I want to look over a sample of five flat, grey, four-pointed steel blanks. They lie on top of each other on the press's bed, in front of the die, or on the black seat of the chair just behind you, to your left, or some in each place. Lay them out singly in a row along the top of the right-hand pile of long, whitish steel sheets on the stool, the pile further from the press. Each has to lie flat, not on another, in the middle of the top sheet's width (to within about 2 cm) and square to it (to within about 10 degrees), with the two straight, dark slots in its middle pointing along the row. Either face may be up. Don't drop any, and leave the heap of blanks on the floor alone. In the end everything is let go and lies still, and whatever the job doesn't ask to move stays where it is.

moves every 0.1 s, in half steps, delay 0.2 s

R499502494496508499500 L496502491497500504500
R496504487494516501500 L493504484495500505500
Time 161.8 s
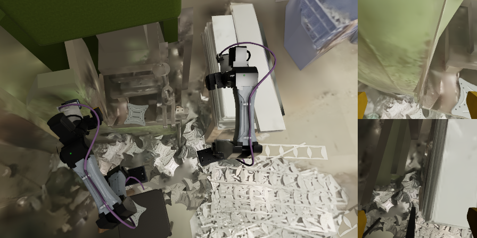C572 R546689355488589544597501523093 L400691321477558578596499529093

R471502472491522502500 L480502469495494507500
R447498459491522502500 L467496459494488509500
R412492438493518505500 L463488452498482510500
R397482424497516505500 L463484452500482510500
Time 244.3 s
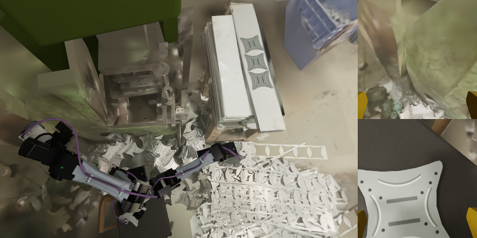C572 R423834205466583456418496557093 L371684296437551559569502572093

R513500488493492496500
R513502488495492497500
R512504492495492497500
R509504496496494497500
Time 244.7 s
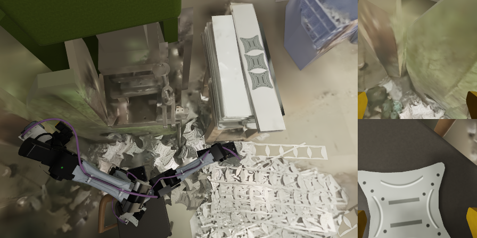C572 R424834204467582454417497556093 L371684296437551559569502572093

R506504499
R506506501
R504506503
R502504502
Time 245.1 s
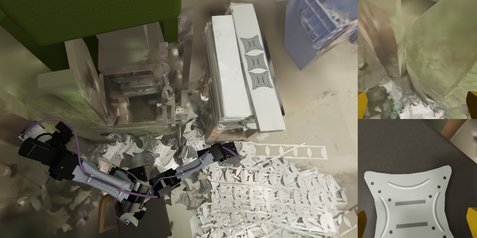C572 R425833203469581451415499553093 L371684296437551559569502572093

R502504502
hold
hold
hold
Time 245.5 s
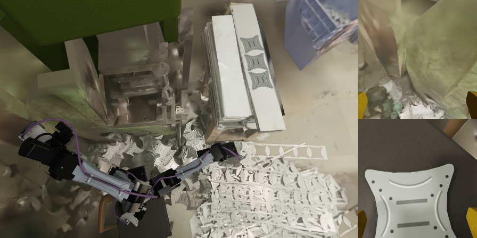C572 R425834203469582451415500553093 L371684296437551559569502572093

R495512495497502504500
R492524490495502507500
R495528493495502505500
R504524499
R506512501
R500502498498502500500
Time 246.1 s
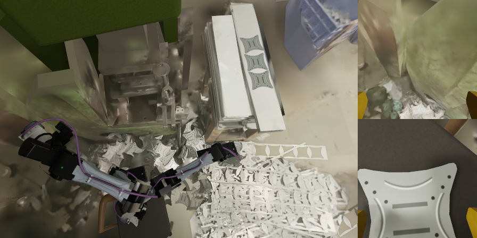C572 R425839203468581450415499553093 L371684296437551559569502572093

hold
R504504499
R504502499
R502502498
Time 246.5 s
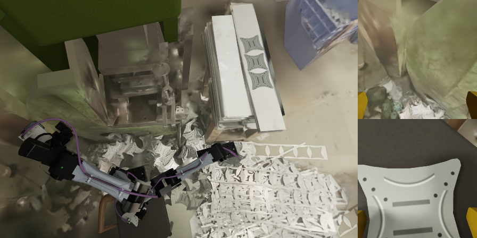C572 R425839203467580450415498553093 L371684296437551559569502572093

hold
hold
hold
hold
hold
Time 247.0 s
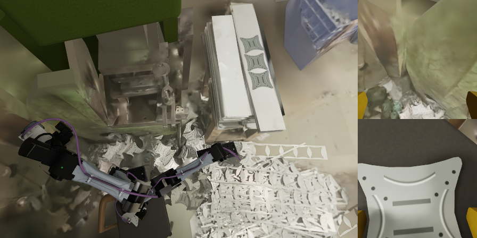C572 R426840203467580450415498553093 L371684296437551559569502572093

hold
hold
R504502501
R504502501
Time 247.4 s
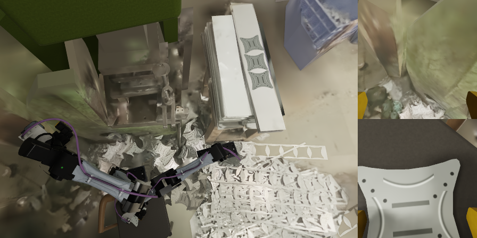C572 R425839203467580450416499554093 L371684296437551559569502572093

R506504499
R509506498
R511508498
R513510498
R512510500502498498500
R512512500
R512512500
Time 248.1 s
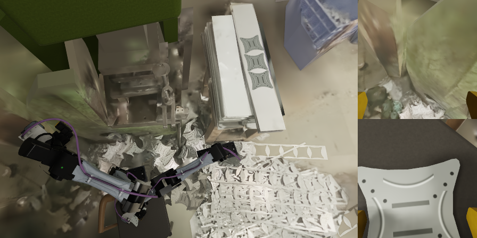C572 R425839203467580450416499554093 L371684296437551559569502572093

R512512500
R511510498
R511506498
R509506498
R509504498
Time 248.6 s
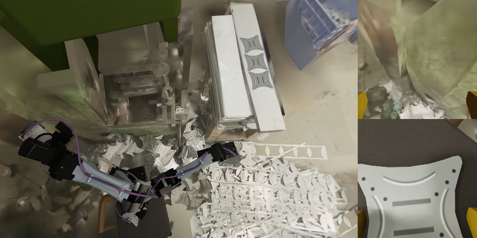C572 R426840203467580450416500554093 L371684296437551559569502572093

R506504499
R506504501
R505504503
R504504503
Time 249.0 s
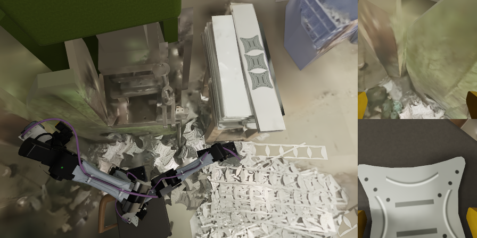C572 R426840203468580450416500554093 L371684296437551559569502572093

hold
R496496499
R496496499
R496496499
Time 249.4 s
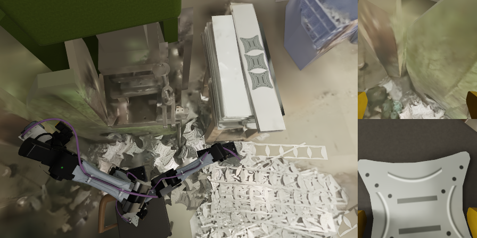C572 R427841203469581450415500553093 L371684296437551559569502572093

R496498499
R496496499
R496496499
R496498499
R496496499
R496496499
R496496499
R496494499
R494494499
R494492499
R494492499
R494492499
R494492499
R494494499
R494494499
R494494499
R495494497
R494494499
R494494499
R496496499
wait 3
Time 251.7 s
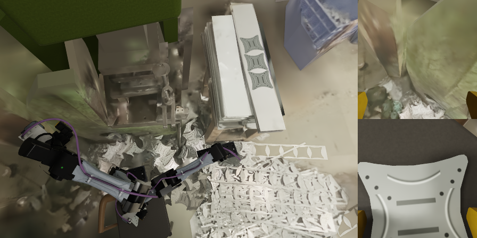C572 R427841203468581450415500553093 L371684296437551559569502572093

hold
R500500500
R500500500
R500500500500500500480
R500500500500500500480
R500500500500500500488
R500500502500500500490
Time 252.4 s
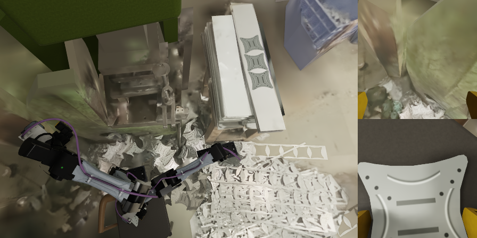C572 R427841203468581450415500553084 L371684296437551559569502572093

R500500500500500500490
R500500500500500500490
R493488496498500502490
R485476493497500504490
R476460487496500507490
R467442481494500509490
R467444481494500509490
R467444481494500509490
R467446481494500509490
R469446482494500509490
R469446482494500509490
R471450484494500509490
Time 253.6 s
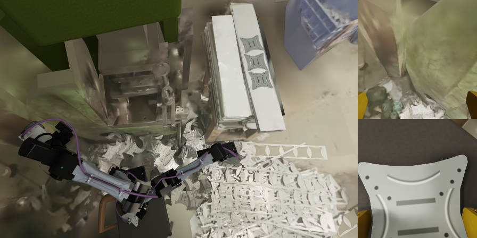C572 R426840203468581450415500553083 L371684296437551559569502572093

R480466488496500507490
R495490497
R505512503
R511520506
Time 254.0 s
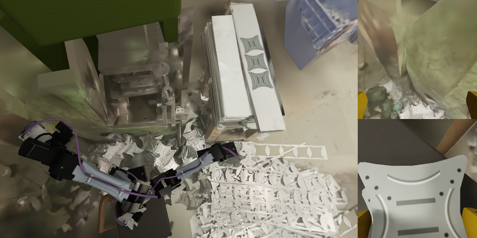C572 R421832200465578448415497553083 L371684296437551559569502572093

R511520506
R511520506
R509518506
R507516504
R505514503
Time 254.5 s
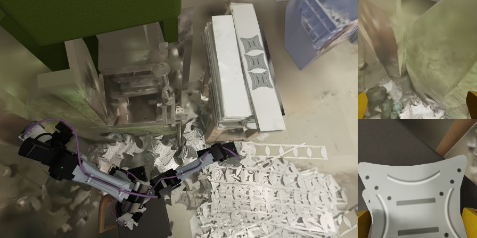C572 R421832200465578448415497553083 L371684296437551559569502572093

R507514504
R507514504
R509516504
R507514504
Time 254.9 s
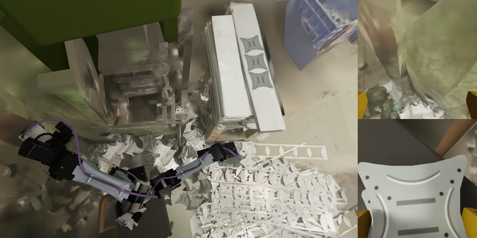C572 R421832200464577448415497553083 L371684296437551559569502572093

R507510504
R506506501500502500490
R510500500
R515492499
R510474492502502500490
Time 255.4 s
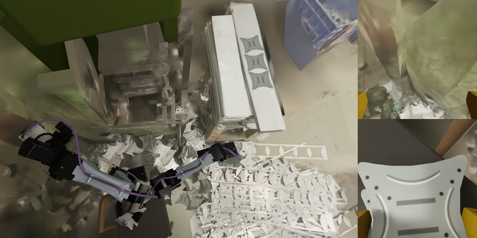C572 R422833200464578448416496553083 L371684296437551559569502572093

R496444481501504506490
R478416469499506514490
R470404467501508516490
R475404471506516520490
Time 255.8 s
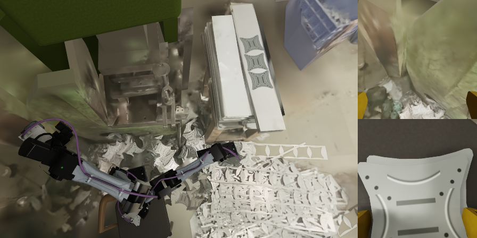C572 R430840204469582452416499554083 L371684296437551559569502572093

R486410479514524521490
R528416483528530522490
R559418481538534524490
R605402474538522516490
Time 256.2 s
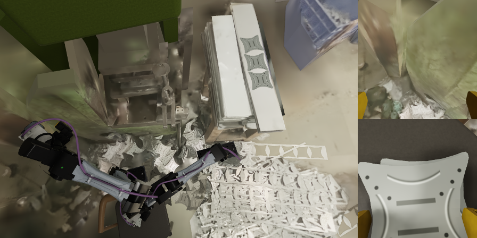C572 R434835203463584461418490557083 L371684296437551559569502572093

R629384466533510507490
R622356492522502494490
R604338519513500484490
R589332556505502473490
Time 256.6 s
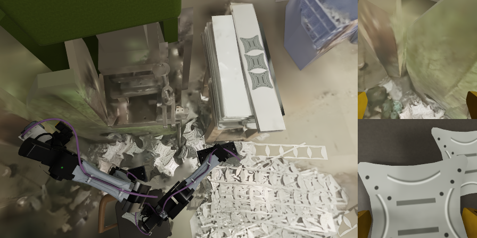C572 R455829200461590480420477555083 L371684296437551559569502572093

R584338580503502464490
R593352596498500457490
R603364606497496453490
R611370620496494450490
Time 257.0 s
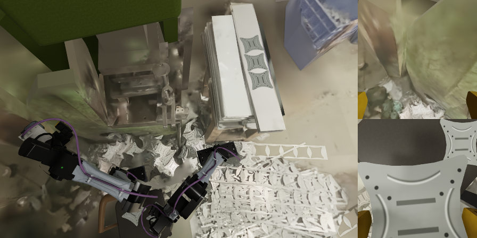C572 R473803206470594483416482551083 L371684296437551559569502572093

R614372623496492450490
R617372631496494450490
R622374636498494449490
R621372638500500451490
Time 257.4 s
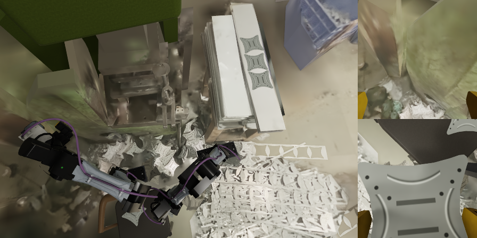C572 R485782224487597480414499552083 L371684296437551559569502572093

R623372639502502449490
R621366630503514452490
R620364624502522451490
R611356610498540457490
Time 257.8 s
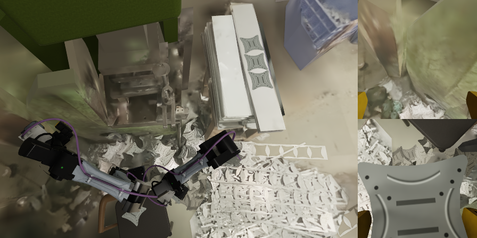C572 R494762244498597477417511555083 L371684296437551559569502572093

R597346595495556464490
R579346577490568478490
R572356567489578484490
R570380567493584484490
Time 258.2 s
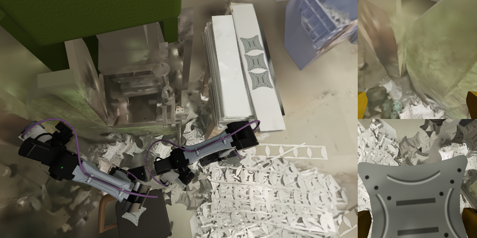C572 R501742261500597476432518571083 L371684296437551559569502572093

R569398565493586486490
R566418568496588487490
R565432574502588490490
R566448580508588491490
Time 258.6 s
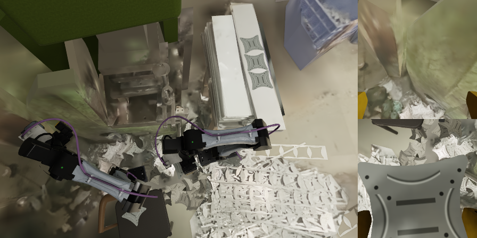C572 R505725273487596475466519592083 L371684296437551559569502572093

R567458585512588492490
R572468590516590491490
R574474590518588489490
R582480588521588488490
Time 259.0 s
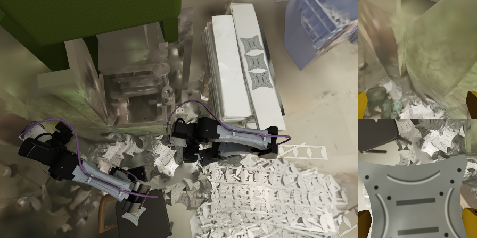C572 R509718286476596486510517598083 L371684296437551559569502572093

R587482585521588486490
R594484580522588484490
R601486575520588482490
R607488566519588477490
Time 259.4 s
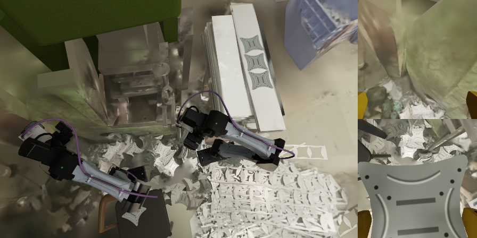C572 R517717302477597507552506585083 L371684296437551559569502572093

R613488559519586475490
R617486548518586473490
R620486542516588473490
R622484534512588470490
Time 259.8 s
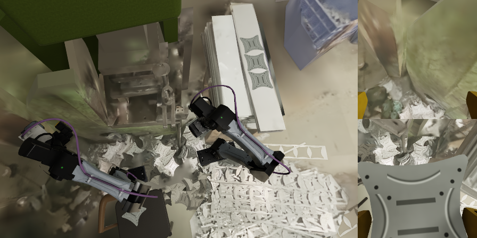C572 R529716315492597523584494553083 L371684296437551559569502572093

R622482530508588469490
R621480526507588467490
R618476523507588467490
R616472523510586469490
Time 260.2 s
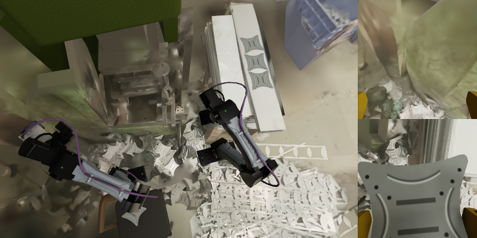C572 R545716324514595528598482510083 L371684296437551559569502572093

R617468525514588470490
R618472534520588473490
R616472543525588474490
R618480554533586476490
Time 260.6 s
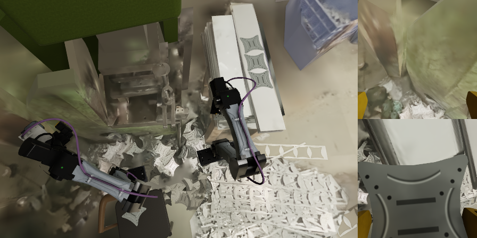C572 R561717330537592515590469468083 L371684296437551559569502572093

R620484563539586477490
R627488570549582481490
R629490579556580483490
R637490582565576482490
